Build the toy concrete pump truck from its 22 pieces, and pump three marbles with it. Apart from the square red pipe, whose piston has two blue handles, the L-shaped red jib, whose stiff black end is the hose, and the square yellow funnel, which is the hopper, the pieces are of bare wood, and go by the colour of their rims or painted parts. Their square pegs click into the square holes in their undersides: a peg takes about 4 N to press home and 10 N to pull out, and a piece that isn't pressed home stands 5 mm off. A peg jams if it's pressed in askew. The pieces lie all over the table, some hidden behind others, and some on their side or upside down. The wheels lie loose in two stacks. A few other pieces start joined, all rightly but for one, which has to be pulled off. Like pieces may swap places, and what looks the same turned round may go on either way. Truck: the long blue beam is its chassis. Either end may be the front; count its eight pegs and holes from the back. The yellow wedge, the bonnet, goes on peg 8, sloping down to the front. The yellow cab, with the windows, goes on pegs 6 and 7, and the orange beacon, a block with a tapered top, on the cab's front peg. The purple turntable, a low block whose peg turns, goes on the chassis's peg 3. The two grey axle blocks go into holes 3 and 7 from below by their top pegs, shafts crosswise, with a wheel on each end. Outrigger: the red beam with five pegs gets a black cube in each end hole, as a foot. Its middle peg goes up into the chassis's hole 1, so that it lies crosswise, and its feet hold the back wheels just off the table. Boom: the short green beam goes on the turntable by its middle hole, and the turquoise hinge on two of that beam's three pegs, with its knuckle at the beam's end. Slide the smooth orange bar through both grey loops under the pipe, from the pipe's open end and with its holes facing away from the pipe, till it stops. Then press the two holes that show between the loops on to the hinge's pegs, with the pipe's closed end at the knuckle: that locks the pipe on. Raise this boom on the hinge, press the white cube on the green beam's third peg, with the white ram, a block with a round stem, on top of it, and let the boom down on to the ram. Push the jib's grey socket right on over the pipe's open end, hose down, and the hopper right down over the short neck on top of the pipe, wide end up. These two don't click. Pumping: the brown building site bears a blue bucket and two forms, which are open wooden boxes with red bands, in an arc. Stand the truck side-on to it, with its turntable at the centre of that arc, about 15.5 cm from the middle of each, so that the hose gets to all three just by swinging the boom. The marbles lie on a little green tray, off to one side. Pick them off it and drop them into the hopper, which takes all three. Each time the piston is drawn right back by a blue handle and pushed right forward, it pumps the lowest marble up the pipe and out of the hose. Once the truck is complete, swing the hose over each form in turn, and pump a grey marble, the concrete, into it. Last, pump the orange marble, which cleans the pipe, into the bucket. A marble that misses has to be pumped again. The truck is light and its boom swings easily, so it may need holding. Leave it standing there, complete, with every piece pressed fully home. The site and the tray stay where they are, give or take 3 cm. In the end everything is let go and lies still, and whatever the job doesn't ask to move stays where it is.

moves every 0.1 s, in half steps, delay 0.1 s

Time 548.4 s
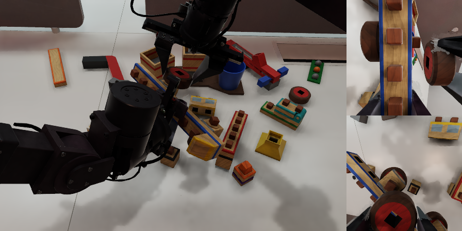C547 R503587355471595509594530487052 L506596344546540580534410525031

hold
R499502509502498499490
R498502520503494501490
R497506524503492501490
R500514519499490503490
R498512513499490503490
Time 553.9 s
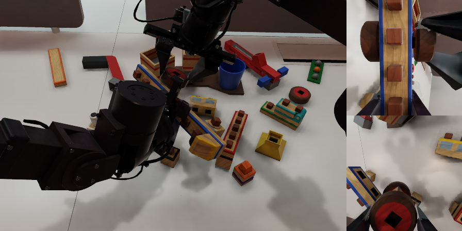C547 R502593362466594508594534495052 L507598345545541579536410527031

R498510501 L506490505
R498510501 L506490505
R498510501498498501490 L506488505
R498508501 L506488505
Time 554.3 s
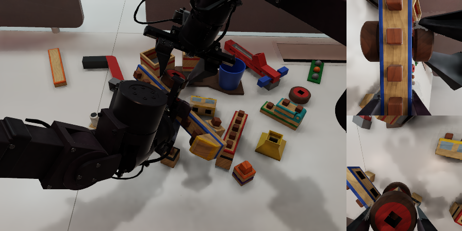C547 R501594362466594508594534495052 L508598345545542579536411527031

R497508499 L506488505
R497508499 L505492503
R497508499 L503494501
R497508497 L503492501
R499510496 L503494501
R497510497 L503496501
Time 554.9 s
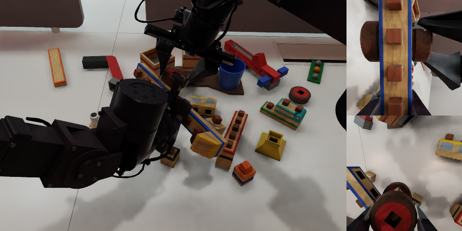C547 R501594362465593508594535495052 L508597346545541579535410527031

R499508498 L503494501
R499506498 L503494501
R499506496 L503494501
R499508496 L503494501
R499508496 L502496499
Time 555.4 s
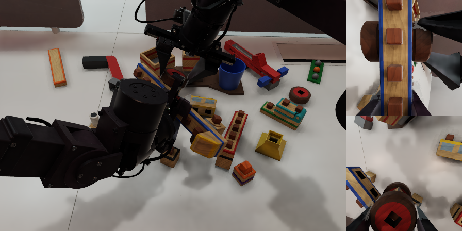C547 R501594362465593508593535496052 L508597346545541579535410527031

R499508496 L502496499
R499506498 L497496497
R500502500 L493496492
R500500500500500500490 L490498488
R503502501 L487502485
R506504505501502497518 L490504488
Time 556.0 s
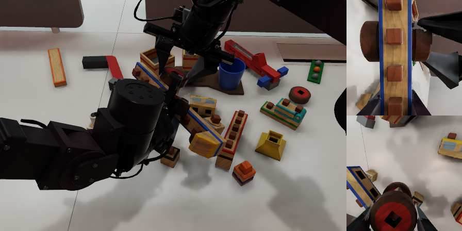C547 R501593361464593507593537496052 L507596345546540580534410526031

R506504506501502497518 L496504493
R507504508503502497514 L496506495
R507502508 L494520494494500506490
R505502509 L494520494494502506490
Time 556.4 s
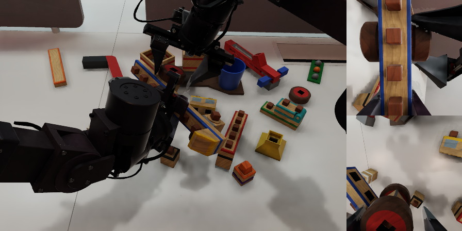C547 R501593361464593506593537496068 L507594345546537581532408524031

R505502509 L494520494494502506490
R504500507 L494518494495500506490
R504500505 L494518495495500506490
L494516495495498506490
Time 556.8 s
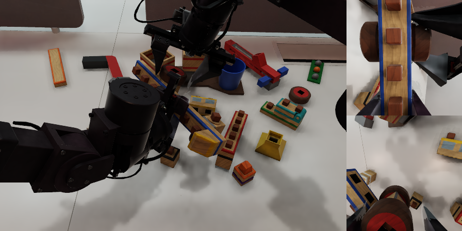C547 R501593362465593508594535496068 L507594344547538580533409524031

R511476509 L495516497
R519450515 L493512498
R545452511499496496500 L492512501
R569472505497492490500 L494510500
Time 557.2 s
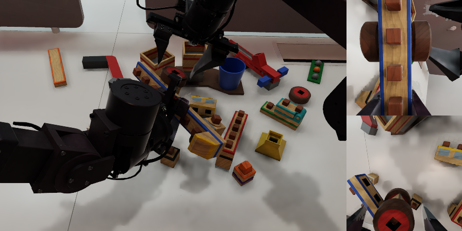C547 R505587366465593510594535497068 L507595344547539579534409525031

R570486503497490490500 L496508501
R568496503501488489500 L496506501
R570502503503486489500 L498504501
R569500505506486492500 L498504501
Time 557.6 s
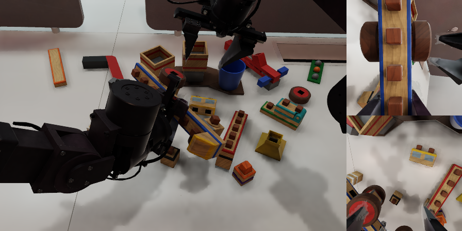C547 R519588367473596506596527502068 L507595344546540579534410525031

R570500509508486491500
R571502511508484491500
R570502509508484491500
R570502509506486492500
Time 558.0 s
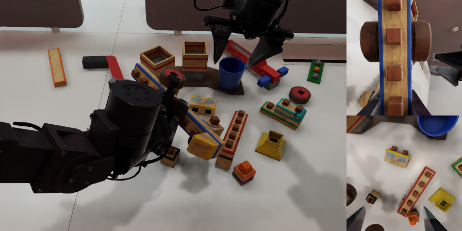C547 R534590369480598507598520511068 L506596344546540579534410526031

R570502509508486491500
R568504508508486491500
R568504510507484489500
R570504509505484490500
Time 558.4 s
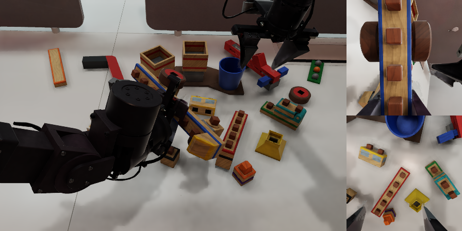C547 R548593371486599508597512519068 L506596344546540579535410526031

R569504507505486490500
R568506510506486492500
R567510514506486492500
R564514515506488492500
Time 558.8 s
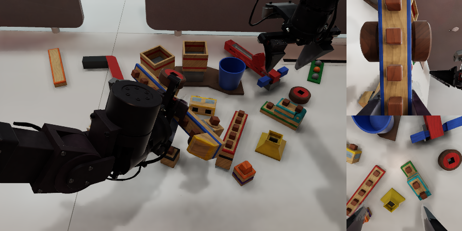C547 R562596373492599509596505527068 L506596344546540579535410526031

R557524520506490494500
R552530525505492496500
R547532529506494498500
R539542532
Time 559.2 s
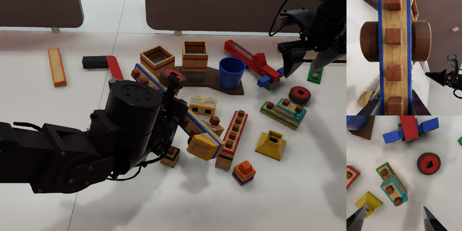C547 R573602377496599511595500531068 L506596344546540579535410526031

R536550535
R529548533
R517530522
R512522517
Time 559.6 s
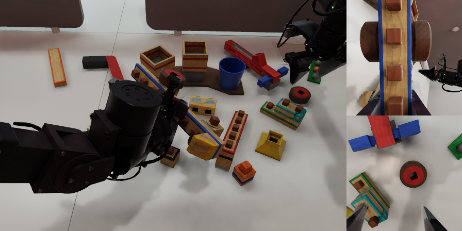C547 R580612383497599511595499531068 L506596344546540579535410526031

R509522516
R510522518
R509516516
R506510513
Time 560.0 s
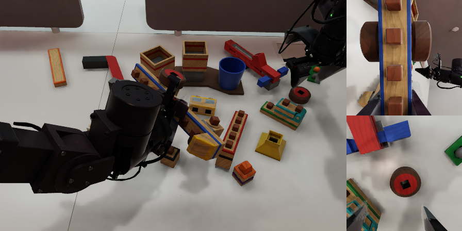C547 R583617385497599511595499532068 L506596344546540579535410526031

R503506510
R501506510
R501506510
R501506508
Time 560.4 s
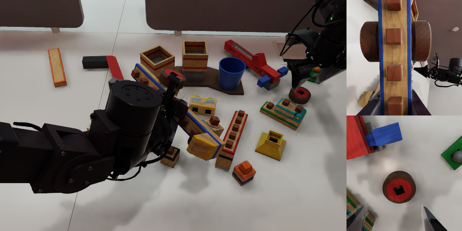C547 R584619387497599511595499532068 L506596344546540579535410526031

R501504508
R497500505
R495496504
R494494502
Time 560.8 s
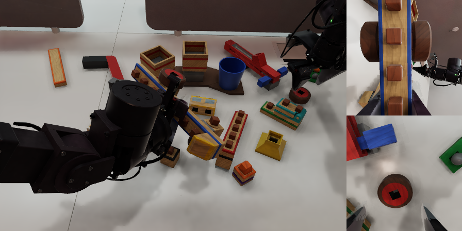C547 R585620388497599511595499532068 L506596344546540579535410526031

R494494502
R494496502
R494496500
R496496499
hold
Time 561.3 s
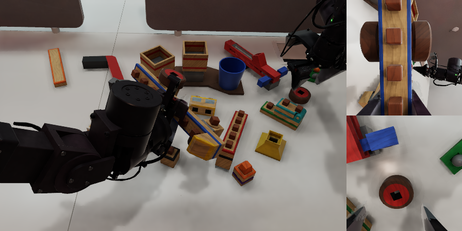C547 R585620388496599511595500532068 L506596344546540579535410526031

hold
hold
hold
R501514502
R499528504
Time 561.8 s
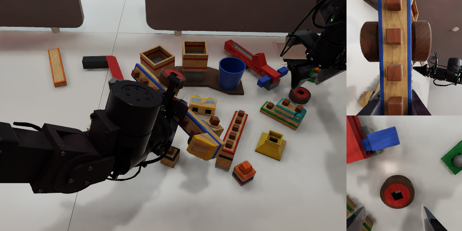C547 R584620388495599511595501532068 L506596344546540579535410526031

R499534504
R499532504
R499528504
R499524504
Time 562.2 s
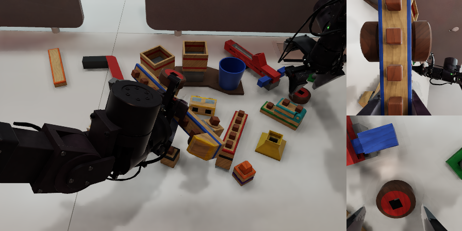C547 R584625388495599512595501532068 L506596344546540579535410526031

R499518504
R499516503
R499518503
R499522503
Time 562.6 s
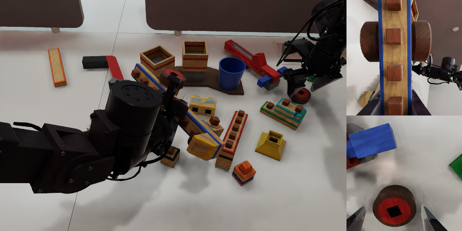C547 R584628389495599512595501532068 L506596344546540579535410526031

R499520503
R500512500
R500506500
R500506500498500501460
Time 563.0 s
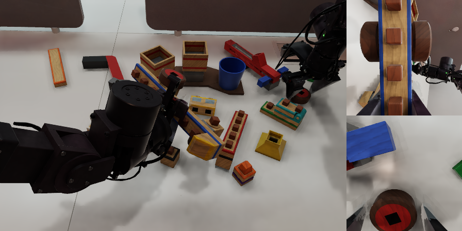C547 R584629389495599511595501532068 L506596344546540579535410526031

R500506500500500500460
R499506498500500500460
R500504500500500500460
R500504500498500501460
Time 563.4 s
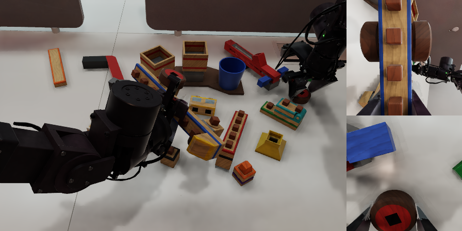C547 R584629389495599512595501532052 L506596344546540579535410526031

R499504498498500501460
hold
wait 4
R498476494
R496450487
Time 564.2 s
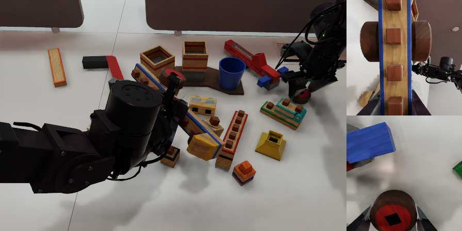C547 R584629388495599510595502532052 L506596344546540579535410526031

R483416472501492502490
R470388464504484505490
R449394453504472511490
R440418443500464515490
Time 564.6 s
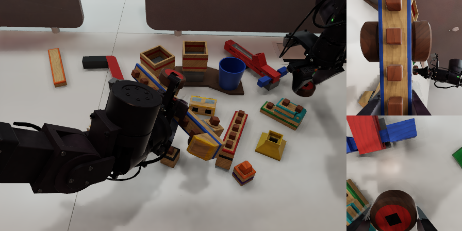C547 R579614383490599510591505540052 L506596344546540579535410526031

R440440443499462515490
R444448449500464515490
R456458461501472510490
R456458461503472510490
